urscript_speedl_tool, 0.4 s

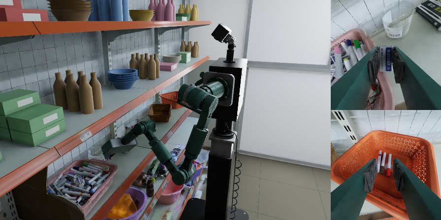R 160 646 2246, -72 58 39, 48 1 88, 28. L -298 663 1123, -61 69 40, 70 24 67, 20. Camera 779, 0 34 94, 100 0 0

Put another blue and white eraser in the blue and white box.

speedl(in_tool([0.000, 0.000, 0.000, 0.00, 0.00, 0.00]), a=5) # right
rq_move(166) # right
speedl(in_tool([0.024, 0.045, 0.015, 0.01, 0.03, -0.03]), a=5) # left
rq_move(255) # left
